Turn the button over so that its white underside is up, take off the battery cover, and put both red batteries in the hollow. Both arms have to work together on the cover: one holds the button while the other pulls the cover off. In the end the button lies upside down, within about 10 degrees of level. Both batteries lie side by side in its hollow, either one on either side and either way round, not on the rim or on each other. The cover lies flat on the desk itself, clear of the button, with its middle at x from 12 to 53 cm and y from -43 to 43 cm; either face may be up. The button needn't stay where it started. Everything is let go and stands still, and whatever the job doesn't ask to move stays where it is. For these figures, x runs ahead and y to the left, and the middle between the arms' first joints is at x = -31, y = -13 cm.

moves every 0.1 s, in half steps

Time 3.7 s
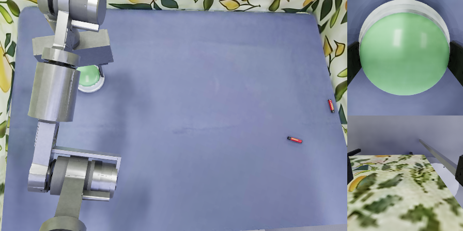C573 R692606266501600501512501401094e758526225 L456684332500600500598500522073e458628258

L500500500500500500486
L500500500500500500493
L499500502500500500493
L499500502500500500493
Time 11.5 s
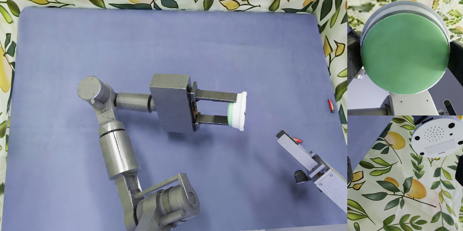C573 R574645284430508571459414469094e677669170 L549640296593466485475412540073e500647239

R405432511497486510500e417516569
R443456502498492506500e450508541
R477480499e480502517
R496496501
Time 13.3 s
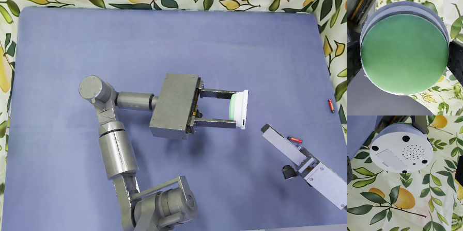C573 R564637284426506567464413468094e667671179 L550640296593466484528534590073e499648238

L501502498428526512490
L500500500436522510490
L500500500443520510490e485510493
L500500500469512505490e483510493
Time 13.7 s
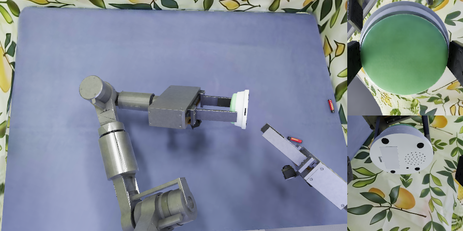C573 R564637284426506567464413468094e667671179 L550639296593466484536571561073e499649237

hold
hold
hold
hold
R485506514e491502516
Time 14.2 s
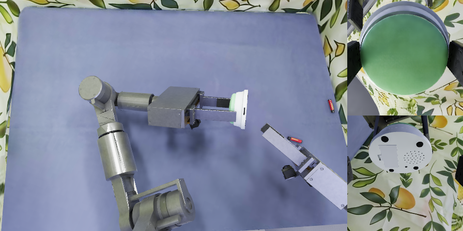C573 R563637285426506567463413468094e666672180 L550640296593466484536572559073e498649237

R460512542e470504543
R456510547e465504548
R478500525e480502525
R494498507
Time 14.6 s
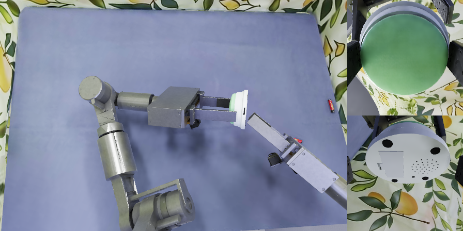C573 R558639291426507567463413468094e662672186 L550640296593466484536572559073e498649237

hold
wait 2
R489500509499500502500e493500510
R467500526e474498525
R464498529e466498529
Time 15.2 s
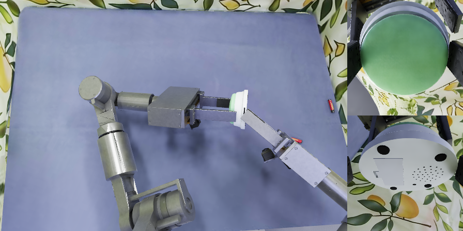C573 R553639294426506567464412468094e659672189 L550640296593466484536572559073e498649237

R481496515e483498516
R495498503
hold
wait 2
R500500500499498502493
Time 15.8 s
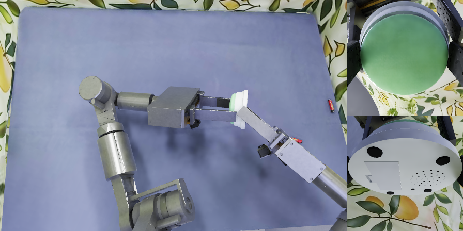C573 R552639296426506567464412468092e657672191 L550640296593466484536572559073e498649237

R500500500499498502493
R500500500500500500486
R500500500500500500486
R500500500500500500486
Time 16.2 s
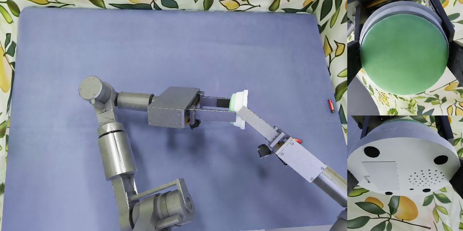C573 R552639296426506567465412468078e658672191 L550640296593466484536572559073e498649237

R500500500500500500486
R500500500500500500493
R500500500500500500493
R500500500500500500493
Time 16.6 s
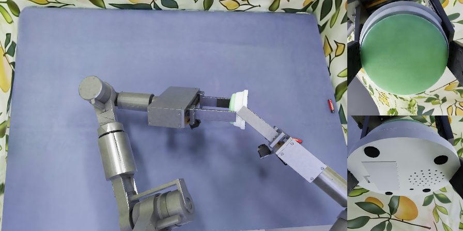C573 R552639296426506567465412468078e658672191 L550640296593466484536572559073e498649237

hold
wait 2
L500500500500500500522
L500500500500500500522
L500500500500500500511
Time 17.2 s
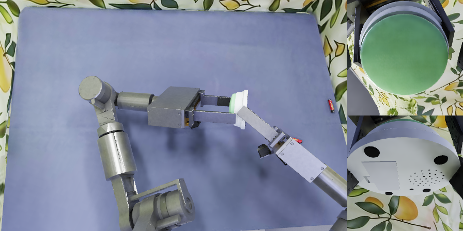C573 R552639296426506567465412468078e658672191 L550640296593466484536572559094e497649237

hold
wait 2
L475508505
L452518508
L431526515518500518500
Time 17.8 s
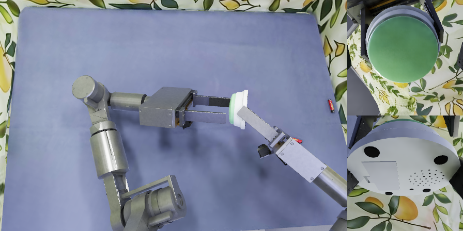C573 R552639296426506567465412468078e658672191 L543643296593468484535571561094e492649239

L423532519535500536500
L442524520551500553500e423486527
L464518516560502564500e447492515
L471518514562508565500
